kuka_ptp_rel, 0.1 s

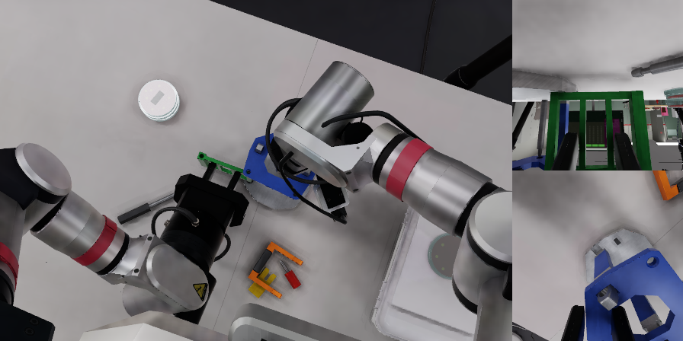R joints -86 -21 86 -65 106 -66 -63, 359 4 120, -1 0 -100, -66 75 1, 23. L joints -51 33 -106 -93 -31 83 142, 288 121 69, 83 -2 -56, 3 100 -1, 31. Camera 165 19 1067, 15 5 -99, 33 -94 0

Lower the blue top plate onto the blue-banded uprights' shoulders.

R: PTP_REL {A1 0.08, A2 0.08, A3 0.01, A4 0.26, A5 0.00, A6 0.12, A7 -0.20}
R: GRIP(0.0)
L: GRIP(0.0)
